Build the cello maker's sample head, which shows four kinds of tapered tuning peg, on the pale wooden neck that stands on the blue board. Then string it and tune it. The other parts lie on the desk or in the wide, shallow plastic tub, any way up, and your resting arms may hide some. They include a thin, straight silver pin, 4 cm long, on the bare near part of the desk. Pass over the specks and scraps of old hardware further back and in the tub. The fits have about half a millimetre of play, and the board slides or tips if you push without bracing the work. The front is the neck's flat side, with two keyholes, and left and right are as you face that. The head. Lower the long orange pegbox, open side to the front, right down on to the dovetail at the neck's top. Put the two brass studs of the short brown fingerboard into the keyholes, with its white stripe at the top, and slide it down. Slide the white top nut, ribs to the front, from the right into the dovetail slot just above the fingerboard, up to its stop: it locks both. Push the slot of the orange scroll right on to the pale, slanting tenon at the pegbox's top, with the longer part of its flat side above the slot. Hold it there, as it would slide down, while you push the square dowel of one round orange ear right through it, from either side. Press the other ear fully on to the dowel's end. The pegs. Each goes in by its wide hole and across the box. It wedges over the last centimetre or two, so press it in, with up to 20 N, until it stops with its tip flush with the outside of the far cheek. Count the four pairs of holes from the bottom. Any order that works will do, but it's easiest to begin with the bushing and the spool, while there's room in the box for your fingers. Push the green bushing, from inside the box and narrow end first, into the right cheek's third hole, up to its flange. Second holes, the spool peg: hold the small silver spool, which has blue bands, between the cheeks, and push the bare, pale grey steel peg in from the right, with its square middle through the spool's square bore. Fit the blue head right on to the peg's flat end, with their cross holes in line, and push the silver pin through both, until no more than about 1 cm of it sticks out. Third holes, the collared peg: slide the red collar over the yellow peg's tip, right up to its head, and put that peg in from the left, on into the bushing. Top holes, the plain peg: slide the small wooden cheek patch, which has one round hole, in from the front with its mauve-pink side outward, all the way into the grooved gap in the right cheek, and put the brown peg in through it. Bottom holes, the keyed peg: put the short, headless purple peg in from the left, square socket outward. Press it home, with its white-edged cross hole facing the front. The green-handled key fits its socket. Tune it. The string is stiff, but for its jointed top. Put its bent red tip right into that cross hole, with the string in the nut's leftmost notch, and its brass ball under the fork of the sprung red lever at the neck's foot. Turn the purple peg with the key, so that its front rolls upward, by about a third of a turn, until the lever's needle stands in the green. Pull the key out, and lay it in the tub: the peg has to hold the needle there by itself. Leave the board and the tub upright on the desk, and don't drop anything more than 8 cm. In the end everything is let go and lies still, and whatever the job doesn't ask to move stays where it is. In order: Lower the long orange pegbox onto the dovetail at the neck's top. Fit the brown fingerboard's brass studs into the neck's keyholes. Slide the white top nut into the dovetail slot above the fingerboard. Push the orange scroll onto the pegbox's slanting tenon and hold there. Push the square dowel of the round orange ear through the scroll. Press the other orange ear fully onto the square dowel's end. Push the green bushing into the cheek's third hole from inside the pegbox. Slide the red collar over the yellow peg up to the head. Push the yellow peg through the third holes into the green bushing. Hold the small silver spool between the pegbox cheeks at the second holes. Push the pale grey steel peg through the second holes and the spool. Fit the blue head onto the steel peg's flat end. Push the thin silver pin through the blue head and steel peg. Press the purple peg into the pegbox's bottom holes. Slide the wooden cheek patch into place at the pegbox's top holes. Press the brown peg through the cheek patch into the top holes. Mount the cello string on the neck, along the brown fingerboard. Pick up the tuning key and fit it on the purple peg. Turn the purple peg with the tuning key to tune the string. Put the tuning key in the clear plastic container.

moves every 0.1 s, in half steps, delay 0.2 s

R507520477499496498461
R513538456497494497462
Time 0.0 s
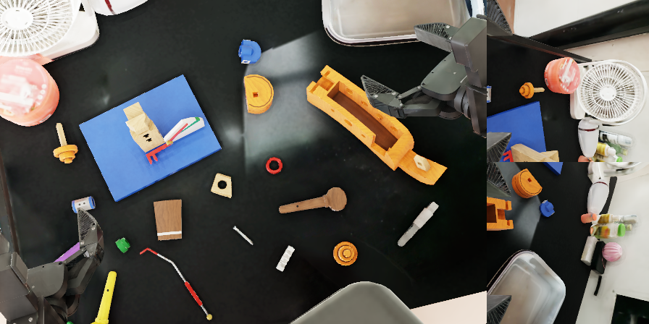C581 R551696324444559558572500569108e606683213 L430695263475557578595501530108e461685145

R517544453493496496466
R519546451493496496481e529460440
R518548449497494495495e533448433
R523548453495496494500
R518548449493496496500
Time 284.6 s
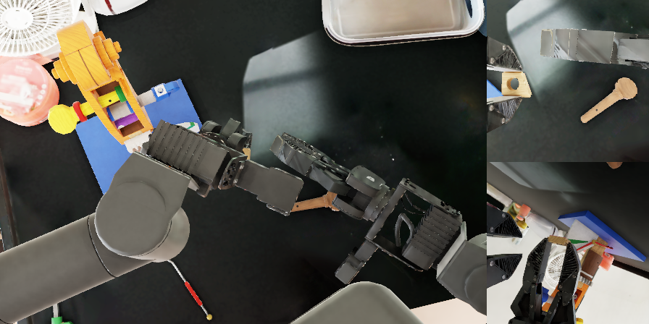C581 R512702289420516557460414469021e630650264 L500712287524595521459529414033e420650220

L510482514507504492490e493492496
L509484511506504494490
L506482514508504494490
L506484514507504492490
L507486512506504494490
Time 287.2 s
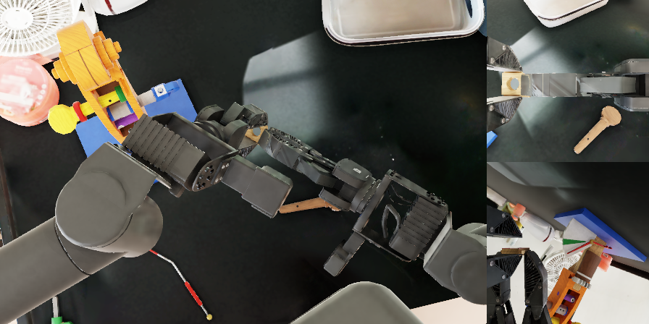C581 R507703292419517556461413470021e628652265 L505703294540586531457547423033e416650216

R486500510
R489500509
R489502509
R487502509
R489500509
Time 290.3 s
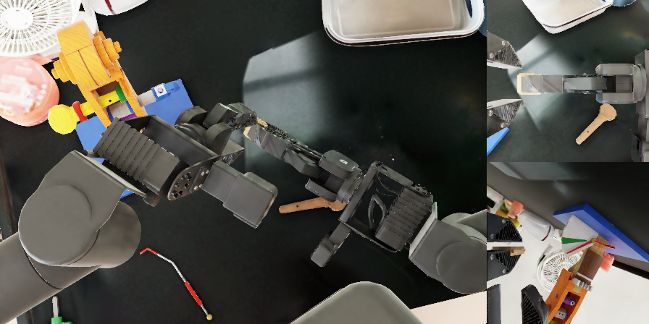C581 R503704295419517556461413469010e625655266 L501694291540586531457548423041e411645211

hold
R492488498508504494490 L480476496501494496500
R486478498514506488490 L462454493502490492500
R480472498515508486490 L451442496503488490500
R485480500511506493490 L470464497502492492500
R482476497511504493490 L468466496503490490500
R484476499515506486490 L461460490502488488500
R478468497517506486490 L447448494504486489500
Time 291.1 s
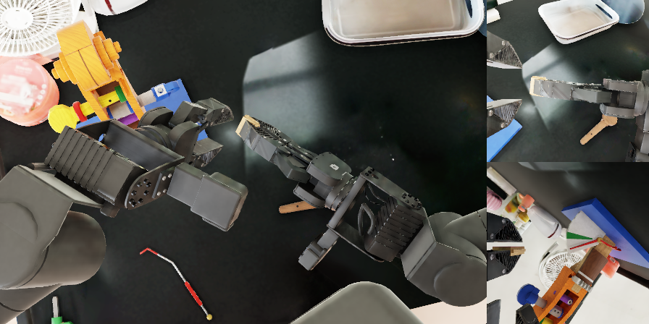C581 R500699295424518562451421463010e622658267 L493684289543583536466551421041e407643204

R484478499510504495490 L468466496502492492500
R484476499511506493490 L464470495502492492500
R482474499515508486490 L453466490502488488500
R473464498517508486490 L437458493504484487500
R482476499510504495490 L461474497503490490500
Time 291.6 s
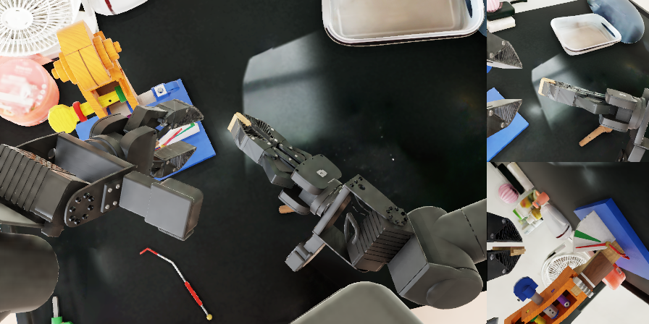C581 R497694295430519569439433457010e619662267 L482674287547578541478555419041e402639193

R482474499510504495490 L459480496503488490500
R480474498515506486490 L447478490502486486500
R471464498517506486490 L430474489502482486500
R482474499511504493490 L455486497500488492500
R482474499511504493490 L453494496501488490500
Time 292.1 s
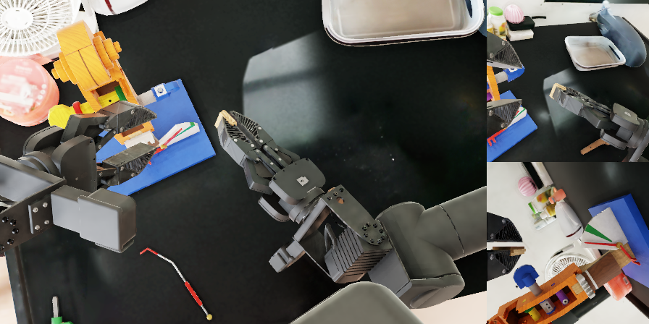C581 R492688294436518575430447453010e614666269 L470667285550572548494559419041e399635179

R478472497514508488490 L440494490503486484500
R470462497519508487490 L419496490503480484500
R478474495511504493490 L451502496501486490500
R478476497511504493490e473518498 L452508494501488490500
R474474496514506488490e461522498 L440510490502484486500
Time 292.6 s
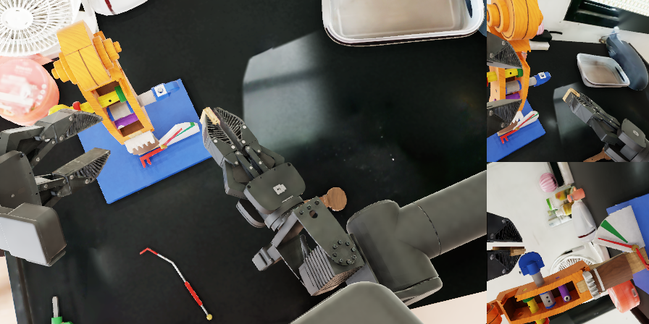C581 R487682294442515580422461451010e606670270 L456664283552565556511560421041e399629164

R468466494516508488490 L417516489501478484500
R478474497511504493490 L450514491499488489500
R466470496514506490490 L480512496
R456464495520510481490 L501504498
R460466494516504490490 L500504500
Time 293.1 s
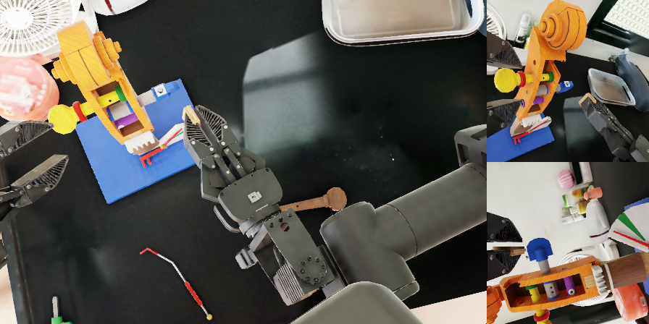C581 R481677293450511586415478453010e595675271 L443665281551558563525560424041e400624156

R465474500513504491490e456524480 L500504500
R465482504514506488490e452530473 L500504500
R465484500509506490490
R479490502506504494490
R480490504506504495490
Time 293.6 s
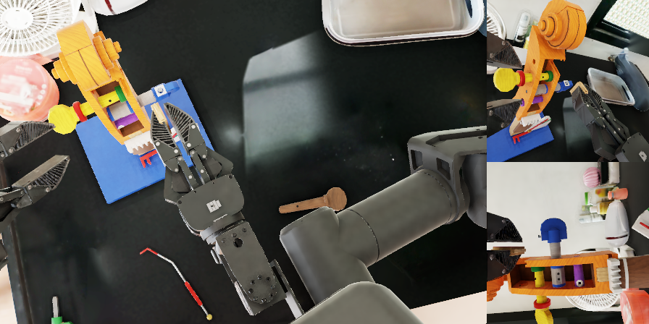C581 R471670293455505589411493455010e582680269 L444665281551558563525560424041e400624156

R481492507506504495490e479518473
R480492504503502497490e483522468
R488502505501502496490
R488500505
R488498505503502497490
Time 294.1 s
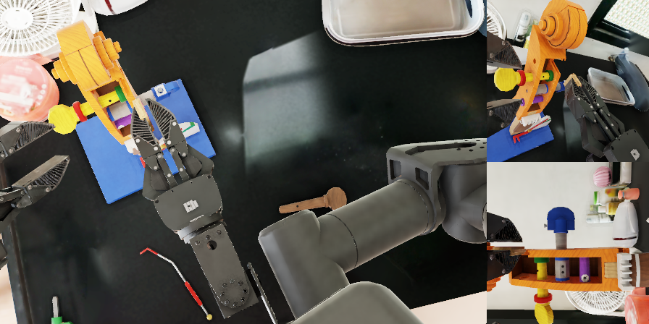C581 R467668294457502590410498457010e575683265 L444665281551558563525559424041e400624156

R486494504e486512479
R489494503503502497490e487514473
R496502501
R498504499
hold
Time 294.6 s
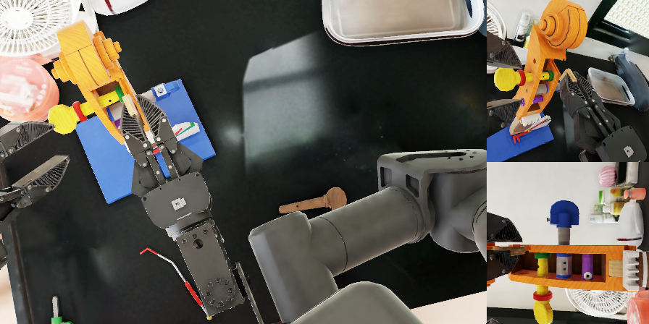C581 R465667295458501591409501458010e573684263 L444665281551558563525559424041e400624156

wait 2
R498502506
R497502510
R498502514499500502490
R500500508
R503500505e504504493
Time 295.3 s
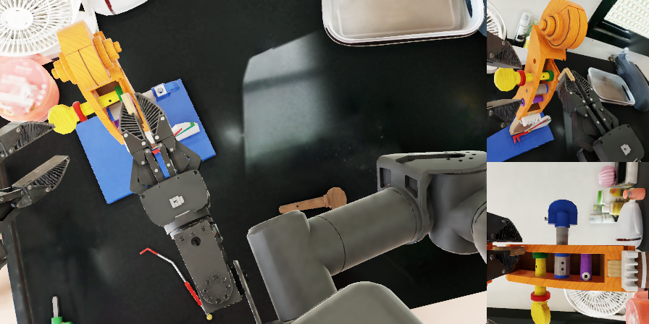C581 R464668296458501591409501458010e572685262 L444665281551559563525559424041e400624156

Re502504492
hold
hold
hold
hold
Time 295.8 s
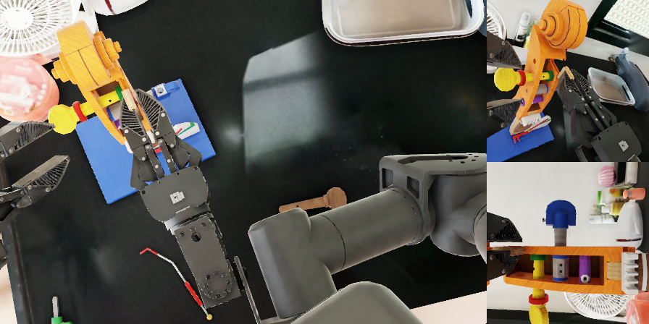C581 R464667297458501591409501458010e573685262 L444665281551559563525559424041e400624156

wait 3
R499498502
R496498505502500501490
R496496507
R497498510
R497498510
R497500510e496504493
R498500508e496504493
R501504504
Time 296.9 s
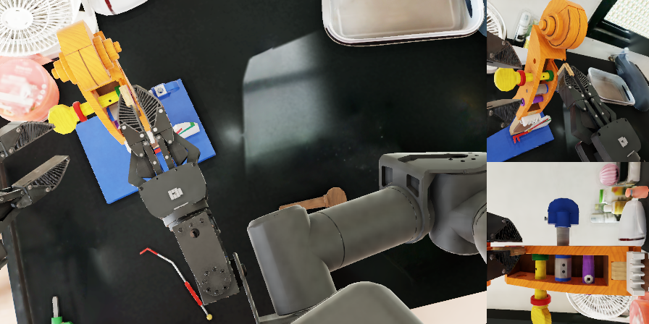C581 R463666298458500591409501458010e573685262 L444665281551559563525559424041e400624156

R499504502
R499504502
hold
hold
hold
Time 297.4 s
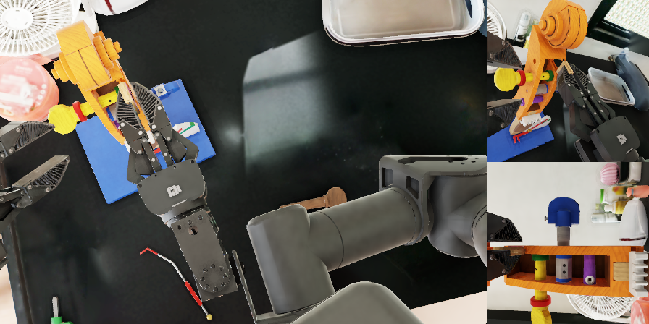C581 R463667299458500591409501458010e573685261 L444665281551559563525559424041e400624156

R500504500
R499504502
R499504504
R499502504500502500490
R498502506
R496502505
R496502507
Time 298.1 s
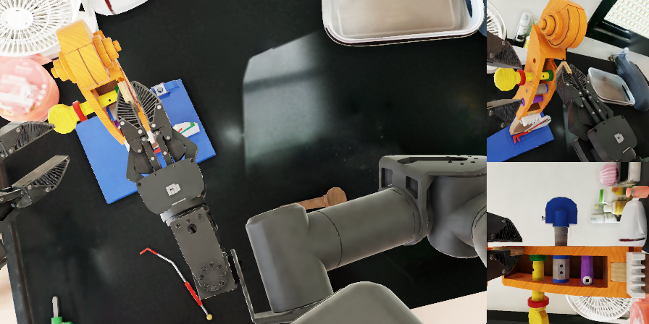C581 R463667299458500591409501458010e572685261 L444665281551559563525559424041e400624156

R495502509
R495500509
R497500510
R498500506
hold
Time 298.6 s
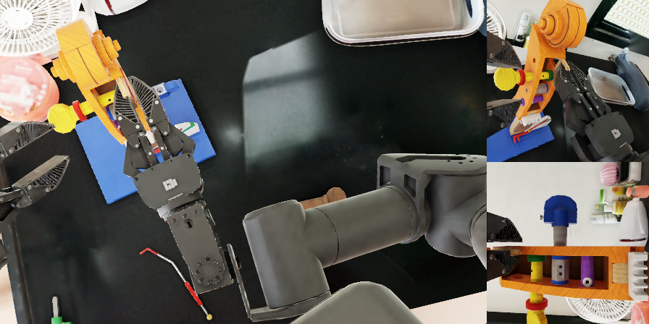C581 R462667301459500591409501459010e572685261 L444665281551559563525559424041e400624156

hold
hold
R496500505
R495500511
R495500509
R496500507
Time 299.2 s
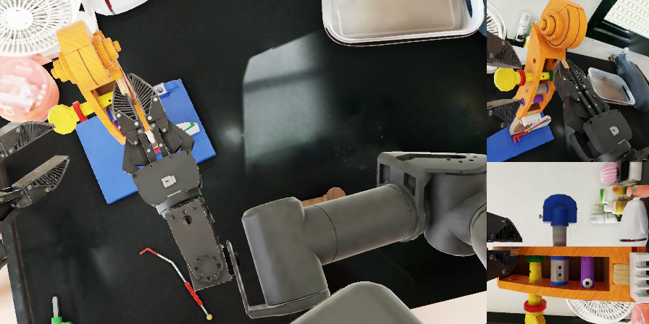C581 R462667302459500591409501459010e571685262 L444665281551559563525559424041e400624156

R495500509
R496500507
hold
hold
hold
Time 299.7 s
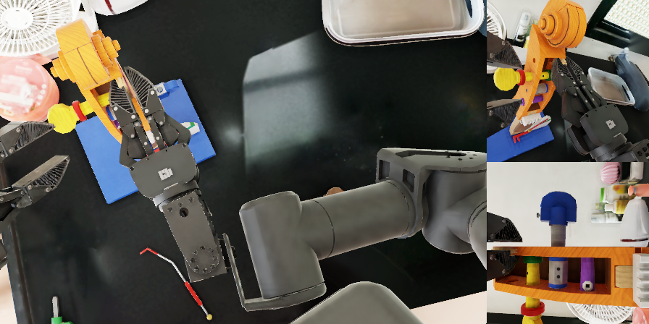C581 R461667304459500591409501459010e571684262 L444665281551559563525559424041e400624156

hold
R498500506498500499490
R495500509
R494500513499500498490
R494498513
R496498507
hold
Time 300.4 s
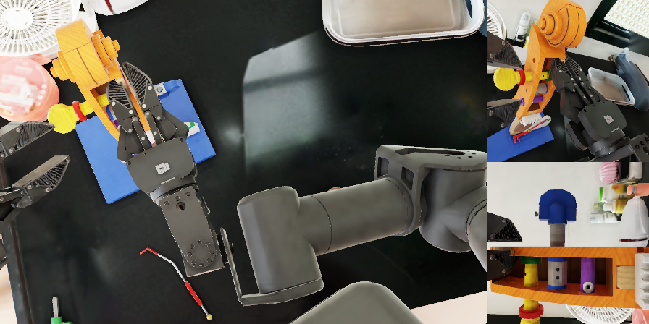C581 R460667306459502591409501459010e570684263 L444665281551559563525559424041e400624156

hold
hold
R500500500500500500514
R500500500500500500508
R500500500500500500506
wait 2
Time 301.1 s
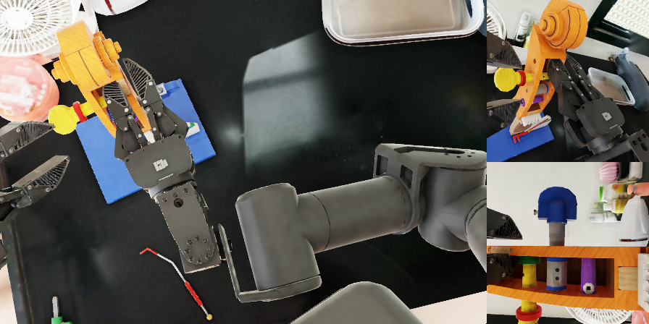C581 R460667306459502591409501459017e570684263 L444665281551559563525559424041e400624156

hold
R511498478
R519498458
R532510451497492497500
R542522458494486492500
R554530466493482488537
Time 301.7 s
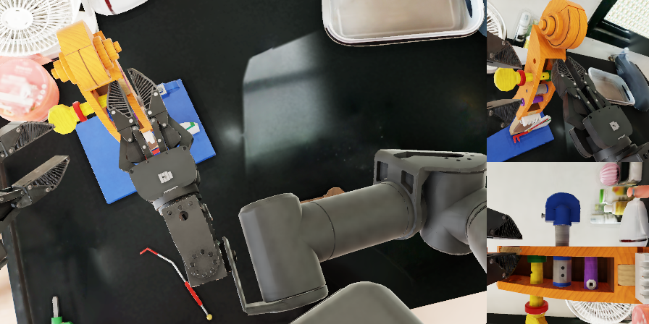C581 R462667301458502591409501458017e572684262 L444665281551559563525559424041e400624156

R560534468491478487537
R539522483494486492529
R541524489495486490511
R551532484491478487500
R549528490495482488500
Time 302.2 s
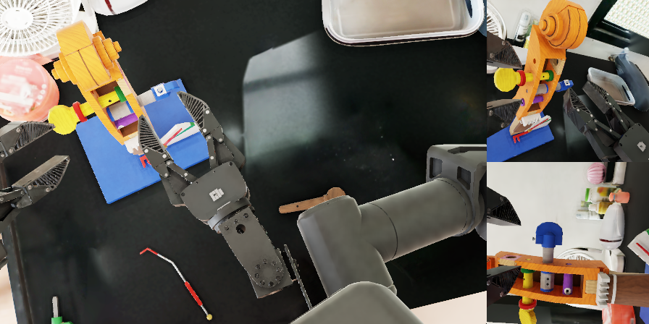C581 R473674294444512582418506443053e592679265 L444665281551559563525559424041e400624156

R549526490495482488500
R555534483492476485500
R551528490493482488500
R551528490493482488500
R555534483492478485500
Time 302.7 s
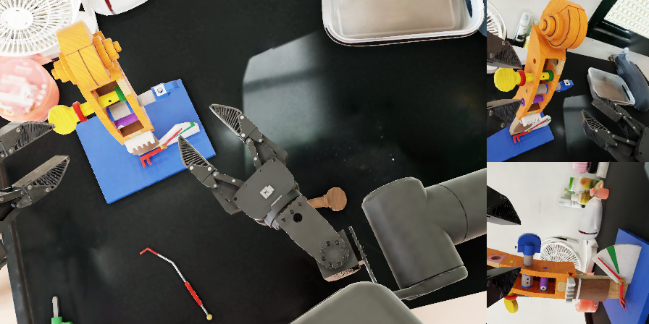C581 R484681290433523570430511429053e611667268 L444665281551559563525559424041e400624156

R551528490496484486500
R550528488493482488500
R556534482492476485500
R551530490496482486500
R552530489493482488500
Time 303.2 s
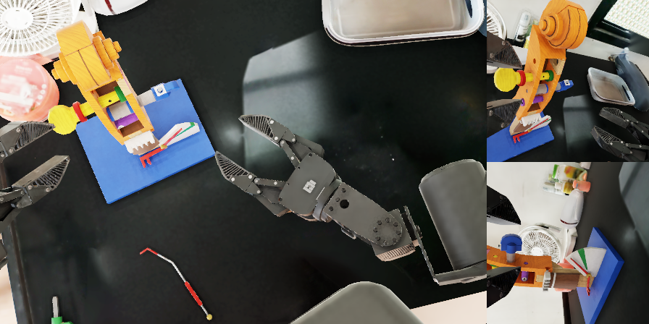C581 R498689286423536553448513416053e628644270 L444665281551559563525559424041e400624156

R557534484490478484500
R554534494495484484500
R550532492494484486500
R557538484492478485500
R552534493496484486500
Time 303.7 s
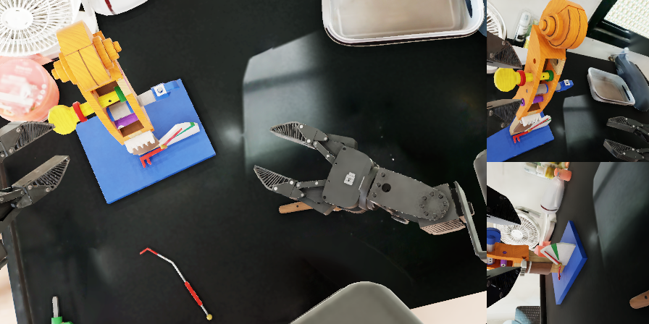C581 R508695283420546538463512408053e635624269 L444665281551559563525559424041e400624156

R552534493494482486500
R557536484490476484500
R554532495496484486500
R552532493495484488500
R558536482492476485500
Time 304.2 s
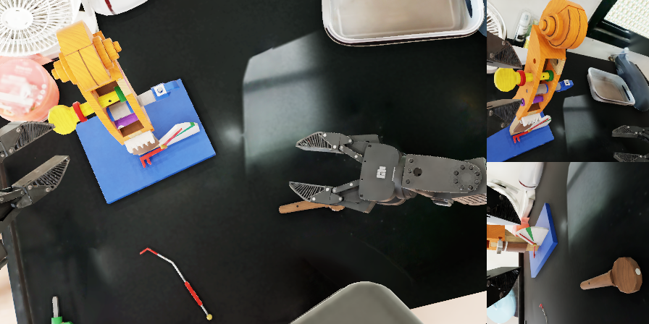C581 R522704279421559519484510402053e636608267 L444665281551559563525559424041e400624156

R550532492494482486500
R546528493495484488500
R547528489493482488500
R550530492493482488500
R530516499498490493500
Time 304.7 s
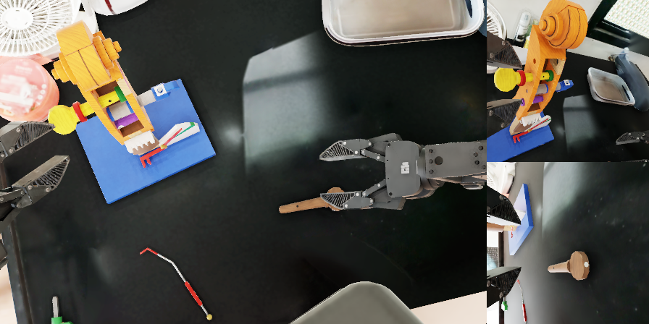C581 R532711275425567502501504400053e636603267 L444665281551559563525559424041e400624156

R523514499498494493500
R523514492498490493500
R526516496498490493500
R521512498497494495500
R517510499497494495500
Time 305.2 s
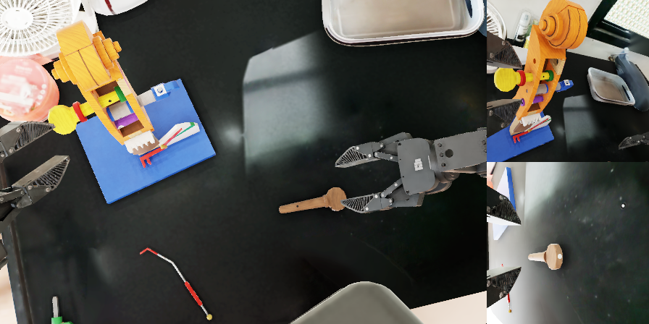C581 R540716273431572491513500401053e635601267 L444665281551559563525559424041e400624156

R513508498499494498500
R513508498499496498500
R512506495499496498500e494494506
R512508495499496498500
R511506497499496498500
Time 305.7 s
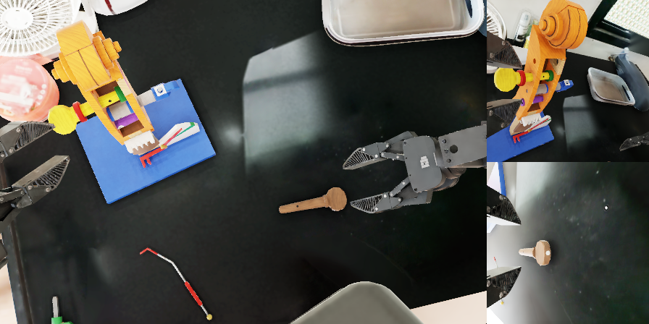C581 R543718273433573487517498401053e635601267 L444665281551559563525559424041e400624156

R507504498
hold
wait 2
R495522496502500499500
R489542495505500497500
R486544491
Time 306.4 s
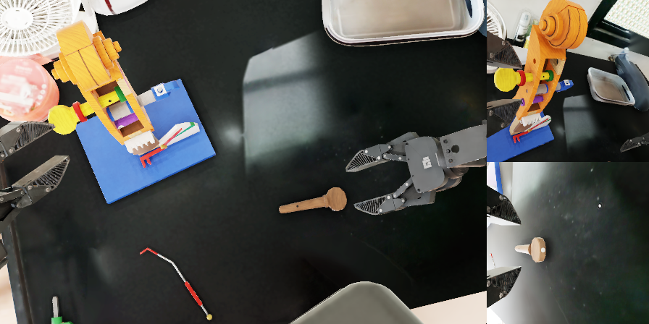C581 R544719272434574486518498402053e635602268 L444665281551559563525559424041e400624156

R490528493502500501500
R489520496
R487518496
R484516497
R492510498
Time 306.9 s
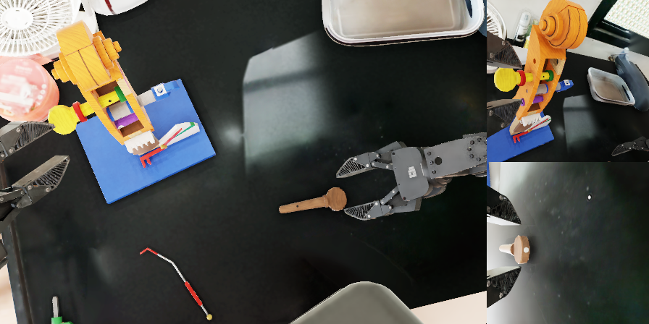C581 R541728271435575488519500402053e635611269 L444665281551559563525559424041e400624156

R494508498
R494510500
R490510499
R490510497
R492510498
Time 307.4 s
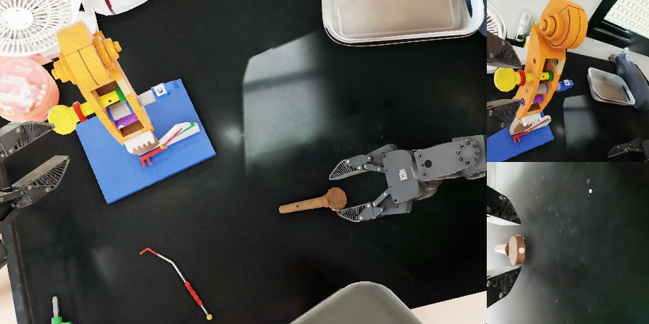C581 R539730271435575488519500402053e636616269 L444665281551559563525559424041e400624156

R494508498
R498506499500500500460
R500502500500500500460
R500502500500500500460
R500500500500500500461
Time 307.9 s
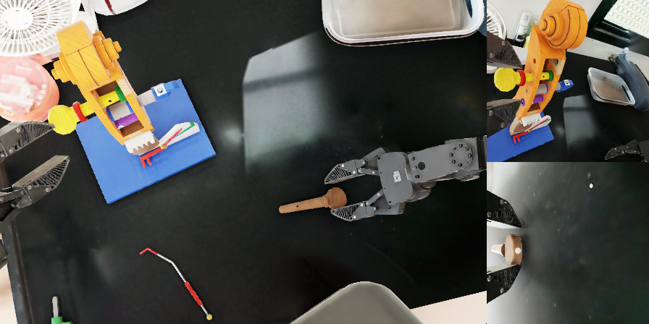C581 R538732270435575488519500402042e636619269 L444665281551559563525559424041e400624156

R500500500500500500461
R500500500500500500461
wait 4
R500478500 L500498506488494505464
R500454500 L502496513474488509464
R486438510 L511482518474488509472
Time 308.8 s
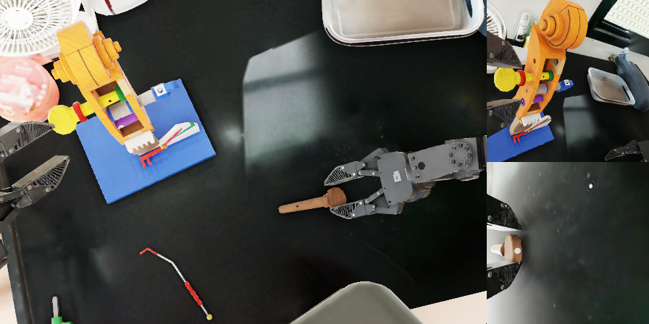C581 R538731270435575488518500402039e636618269 L443666281550560562526558422037e400625157

R474434523 L509478519477488508491
R475450522504498501490 L505482516486492506500
R473452525506496502490 L505482518488494507500
R469446526 L504490516481492507500
R465444531503496503490 L507488517484492505500
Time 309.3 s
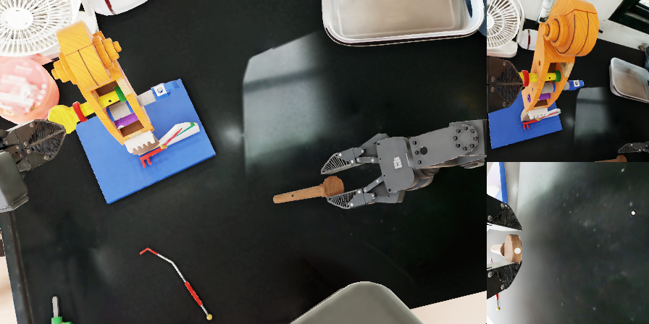C581 R534719274435575488519500402039e635609269 L444665285540576552531542415002e398629170

R463446533505496504490 L502488520484492505500
R462446536505496504490 L502488521481490507500
R456440535505496504490 L503488524481490507500
R455442537507496504490 L503486524481492507500
R453442538506494506490 L501486525481490509500
